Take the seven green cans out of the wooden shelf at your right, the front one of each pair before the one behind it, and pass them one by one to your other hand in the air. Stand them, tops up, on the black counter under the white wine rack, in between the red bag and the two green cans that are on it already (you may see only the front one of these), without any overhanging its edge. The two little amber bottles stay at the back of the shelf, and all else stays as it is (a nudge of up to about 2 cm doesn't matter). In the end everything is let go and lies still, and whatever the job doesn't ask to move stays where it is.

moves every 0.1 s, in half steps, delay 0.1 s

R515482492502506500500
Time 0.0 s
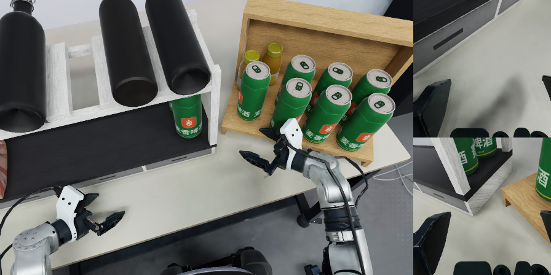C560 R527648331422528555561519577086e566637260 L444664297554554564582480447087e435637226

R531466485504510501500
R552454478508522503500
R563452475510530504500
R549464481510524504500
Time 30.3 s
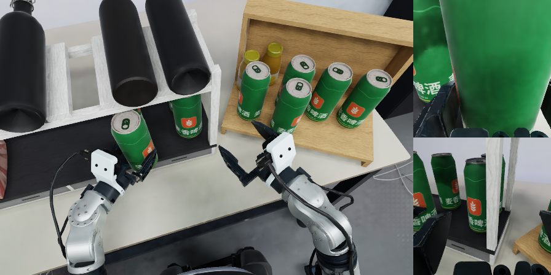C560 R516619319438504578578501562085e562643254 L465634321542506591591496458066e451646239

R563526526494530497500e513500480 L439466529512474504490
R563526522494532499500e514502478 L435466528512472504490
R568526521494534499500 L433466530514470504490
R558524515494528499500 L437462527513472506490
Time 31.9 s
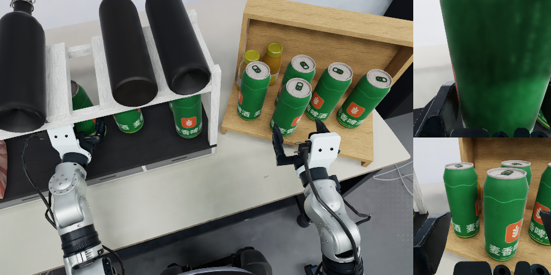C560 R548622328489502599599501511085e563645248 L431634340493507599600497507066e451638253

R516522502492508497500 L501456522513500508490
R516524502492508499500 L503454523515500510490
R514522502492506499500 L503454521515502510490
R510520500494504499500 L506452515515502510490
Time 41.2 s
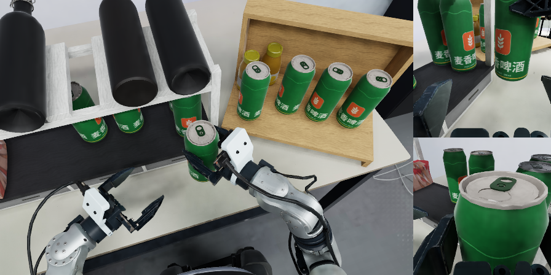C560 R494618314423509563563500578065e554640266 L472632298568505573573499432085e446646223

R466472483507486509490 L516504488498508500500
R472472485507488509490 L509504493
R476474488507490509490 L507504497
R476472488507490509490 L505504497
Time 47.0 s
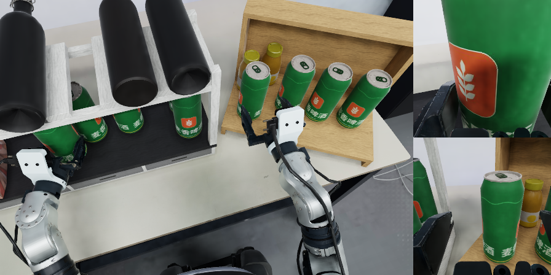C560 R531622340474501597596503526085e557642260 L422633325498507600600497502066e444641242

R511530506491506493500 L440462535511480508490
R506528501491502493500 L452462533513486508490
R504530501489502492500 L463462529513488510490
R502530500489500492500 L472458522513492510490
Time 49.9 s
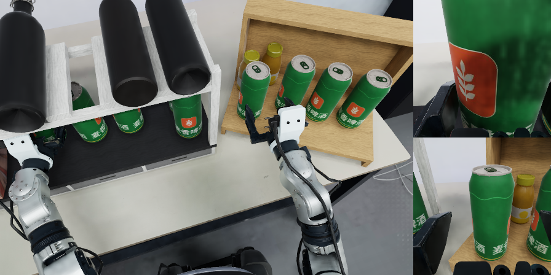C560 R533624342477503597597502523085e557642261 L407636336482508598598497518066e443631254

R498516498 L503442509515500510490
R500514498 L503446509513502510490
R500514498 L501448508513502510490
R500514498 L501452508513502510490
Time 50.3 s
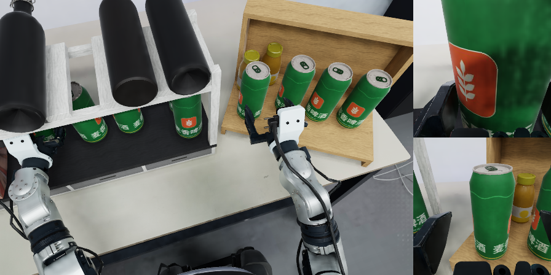C560 R533624342477503597597502523085e557642261 L407635337482508598598497518066e443631254

R500514498 L501450508513500510490
R500512498 L501444508515500510490
R500512498 L503444509515500510490
R500510500 L503448509513502510490
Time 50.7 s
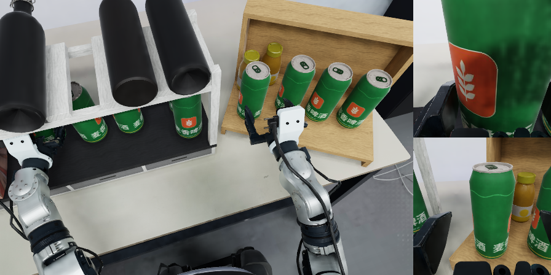C560 R533624341477504597597502523085e557642260 L407635337482508598598497518066e443631254

R500508500 L503448509513502510490
R500508500 L501450508513502510490
R500508500 L501450508513500510490
R500508500 L501450508513500510490
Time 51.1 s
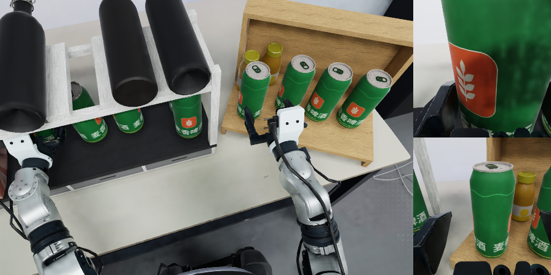C560 R533625341477504597597502523085e557642260 L407635337482508598598497518066e443631254

R500508500 L501446508515500510490
R502508500 L503446509513502510490
R502506500 L503448509513502510490
R502504500 L503448509513502510490
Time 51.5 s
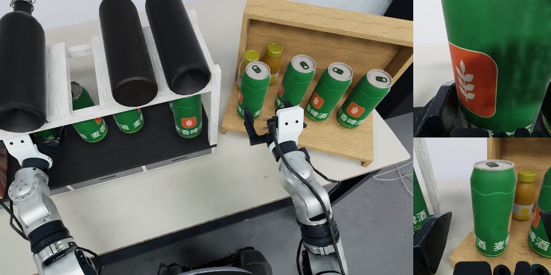C560 R533625341477505597597501523085e557642260 L407635337482508598598497519066e443631254

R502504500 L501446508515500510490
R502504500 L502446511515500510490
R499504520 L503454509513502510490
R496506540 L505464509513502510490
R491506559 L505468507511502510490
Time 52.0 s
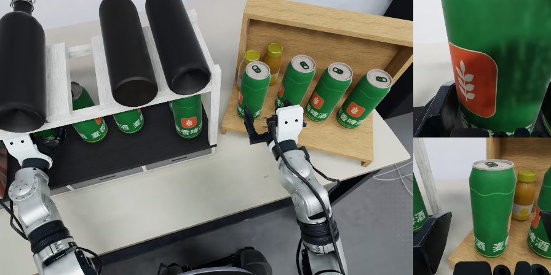C560 R533625343478505597597501522085e556642262 L407636337482508598598497519066e443631254

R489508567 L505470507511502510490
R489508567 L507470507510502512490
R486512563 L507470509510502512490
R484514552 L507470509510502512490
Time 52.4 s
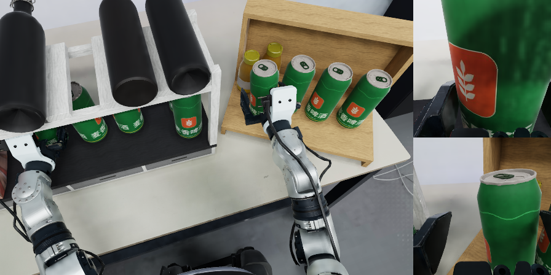C560 R531624355479504598598501521085e553637269 L408638336482509598598497519066e443632254

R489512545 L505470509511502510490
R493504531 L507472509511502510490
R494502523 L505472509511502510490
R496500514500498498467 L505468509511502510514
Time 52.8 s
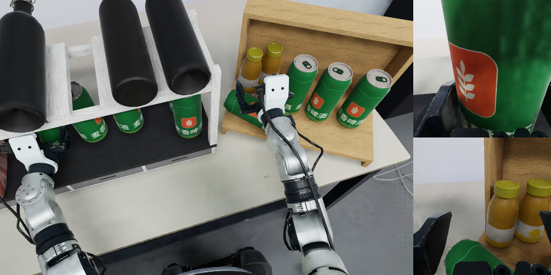C560 R529626362478506597598501522085e549633274 L408641336482509598598498518066e443632254

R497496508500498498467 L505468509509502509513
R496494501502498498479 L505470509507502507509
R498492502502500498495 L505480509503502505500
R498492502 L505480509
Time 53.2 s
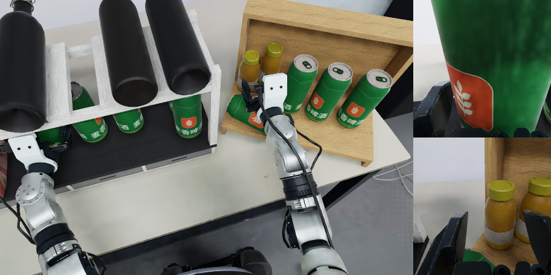C560 R529627363478507597598501522052e549633275 L408639336482506598598499518078e443632254

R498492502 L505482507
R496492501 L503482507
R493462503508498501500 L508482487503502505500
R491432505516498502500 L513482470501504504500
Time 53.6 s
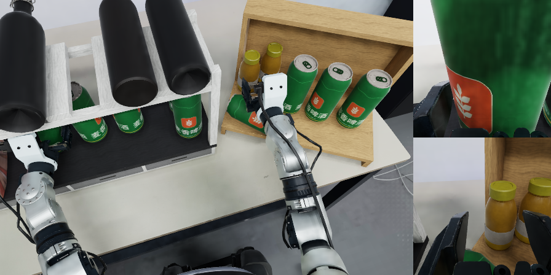C560 R529627363478506597598501522052e549632275 L408639336482506598598500518078e443633253

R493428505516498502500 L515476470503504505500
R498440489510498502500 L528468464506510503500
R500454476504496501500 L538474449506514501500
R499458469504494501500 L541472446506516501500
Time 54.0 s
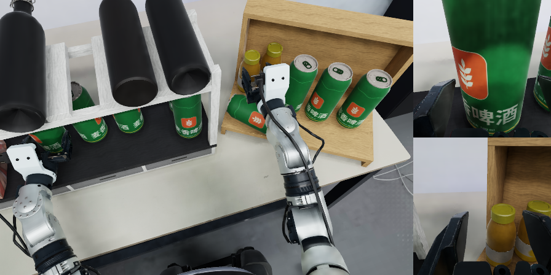C560 R528617363477500597597499523052e549631276 L411639328485507599599501515078e444638246

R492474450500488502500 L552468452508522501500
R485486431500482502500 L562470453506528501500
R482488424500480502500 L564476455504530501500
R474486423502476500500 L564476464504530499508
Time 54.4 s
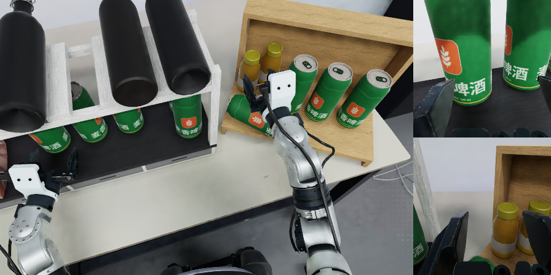C560 R527615354471501596596499529052e553634272 L419638318498507600600500502078e444643235

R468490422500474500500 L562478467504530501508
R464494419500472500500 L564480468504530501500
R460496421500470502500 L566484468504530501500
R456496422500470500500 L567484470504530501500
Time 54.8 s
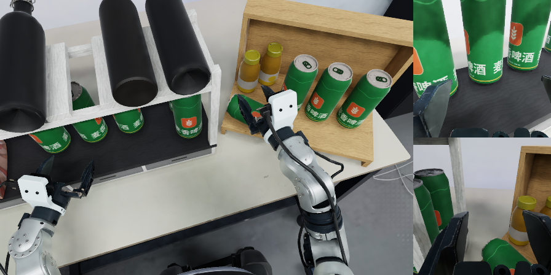C560 R523615340458501591591499542052e557638267 L431636312517506598599499483085e444644229

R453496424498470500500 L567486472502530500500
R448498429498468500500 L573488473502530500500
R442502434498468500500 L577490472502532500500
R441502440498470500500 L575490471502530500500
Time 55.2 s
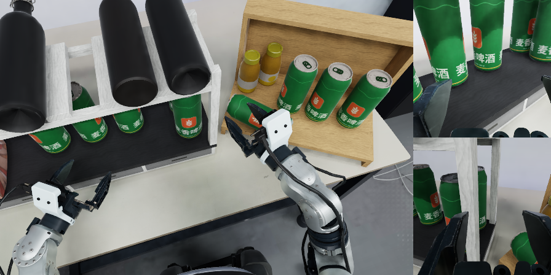C560 R515614327443501582582499557052e559640263 L442634307534505594594499466085e444645225

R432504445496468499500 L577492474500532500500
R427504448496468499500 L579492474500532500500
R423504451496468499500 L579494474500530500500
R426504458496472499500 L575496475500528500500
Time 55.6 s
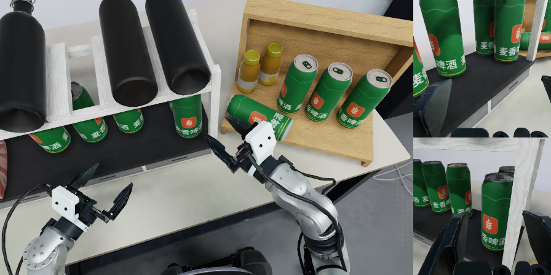C560 R503614318429501570570499571052e557640263 L456633302551505586586499449085e445645223

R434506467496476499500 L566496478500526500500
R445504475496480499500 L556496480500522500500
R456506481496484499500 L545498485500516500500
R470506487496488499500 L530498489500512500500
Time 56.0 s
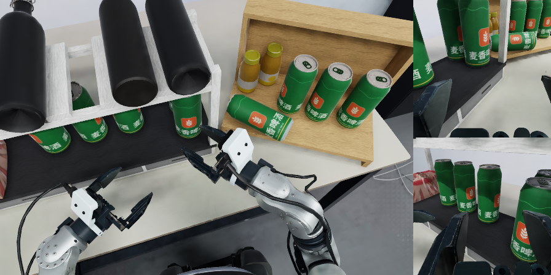C560 R492613312420502560560499580052e553640266 L467633299563505577577499437085e445645222

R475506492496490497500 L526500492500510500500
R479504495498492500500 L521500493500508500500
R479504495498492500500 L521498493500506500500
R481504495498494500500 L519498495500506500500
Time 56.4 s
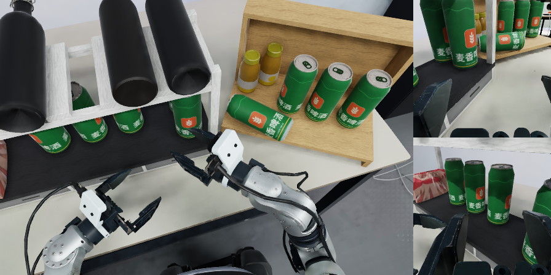C560 R488613311417503556556499583052e551640267 L471633297567506574574499433085e445645222

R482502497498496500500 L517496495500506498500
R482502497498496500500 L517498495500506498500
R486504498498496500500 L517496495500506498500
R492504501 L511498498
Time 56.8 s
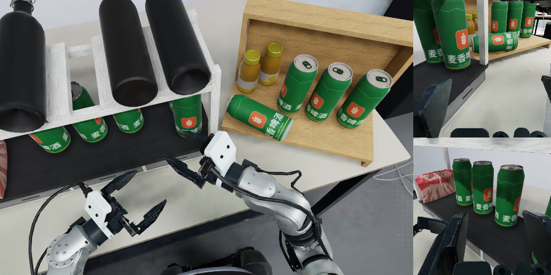C560 R485613309415503552552500586052e550639268 L474633296570506571571498430085e445645222

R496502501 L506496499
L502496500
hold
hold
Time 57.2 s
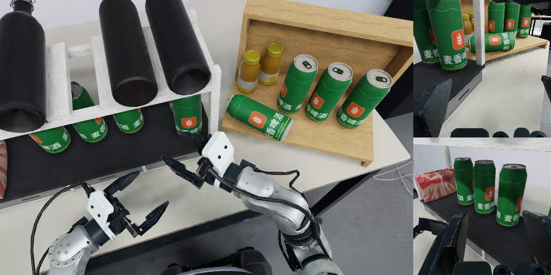C560 R484614309414503551551500586052e549639268 L475633296571506570570498429085e445645222

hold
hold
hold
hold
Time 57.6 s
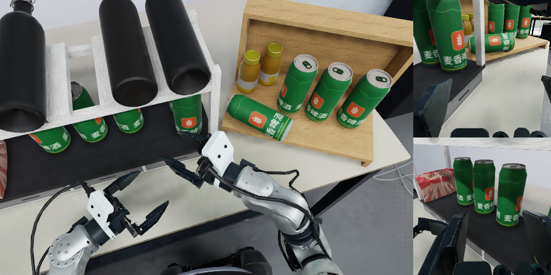C560 R484614309414503551551500586052e549639268 L475632296571506570570498429085e445645222

hold
R516504501503504496534
R531508499504506490534
R546514503507514481521
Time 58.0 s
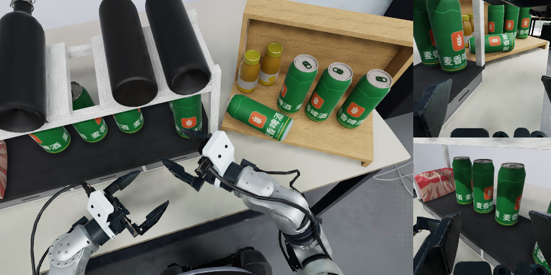C560 R485614310415504553553499585073e550639268 L475632296571506570570498429085e446645222

R549518508506516475500
R552524514505520468500
R556528519506522464500
R557528523504522462500
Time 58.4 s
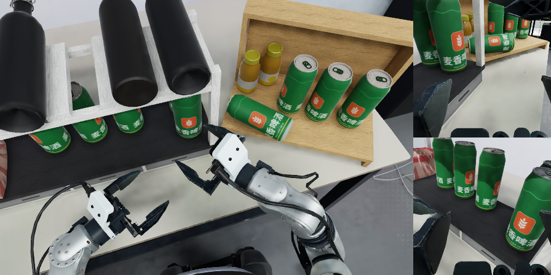C560 R494618312423515562560486578085e555637268 L475632296571506570570498429085e446645222

R557530523502522462500
R557530525500522462500
R559532525498522459500e532462513
R558532527496520459500e532454515
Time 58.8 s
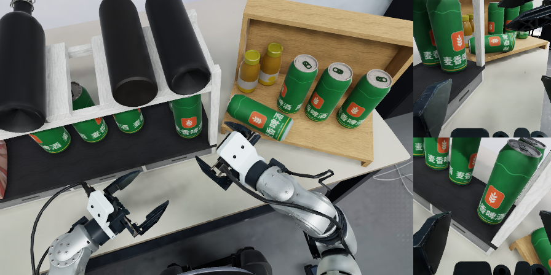C560 R504622317437529572565469569085e559632271 L475632296571505570570498429085e446645222

R557536525490520460500
R557536525488520462500
R562534528486520459500
R566532529484520459500e520444515
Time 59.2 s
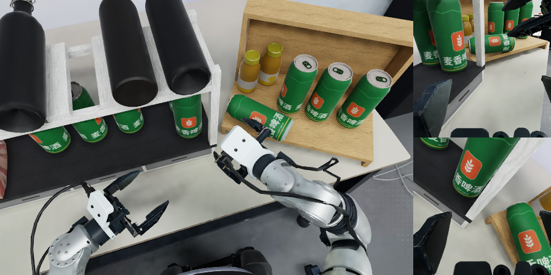C560 R513626321454544577563455563085e563624274 L475632296571505570570498429085e446645222

R564532528480518460500e520436513
R565534526476516462500
R565534526473518463500
R565534526471516465500
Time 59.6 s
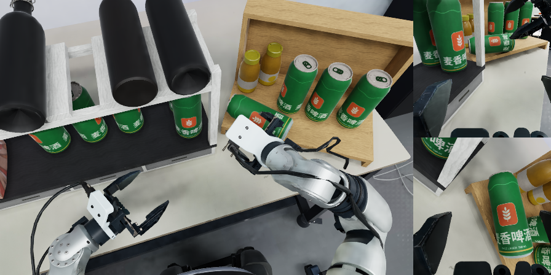C560 R524630326475561575556446562085e566613277 L475632296571505570570498429085e446645222

R566528529472516469500e505428505
R553520523479514478500e506442501
R542522517480510485500
R535522510480508489500
